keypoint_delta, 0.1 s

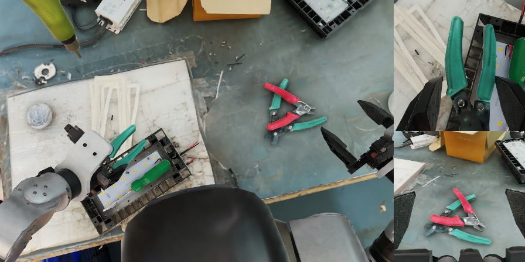R 255 518 131, -56 27 78, 82 5 57, 82. L -153 568 72, 38 80 46, 76 1 -65, 49. Camera 663, 0 98 21, 100 0 0

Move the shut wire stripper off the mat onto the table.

L521504510484501501557502453
